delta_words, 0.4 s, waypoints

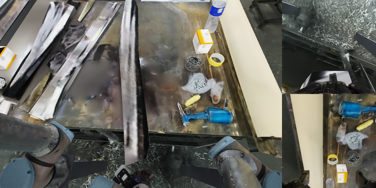R 510 324 277, 4 87 49, -100 2 4, 88. L -32 678 -46, -12 94 33, -94 0 -33, 0. Camera 760, -2 90 44, 100 2 0

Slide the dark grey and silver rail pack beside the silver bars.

L left 1 down 15 near 2 tipaway 0 open 1
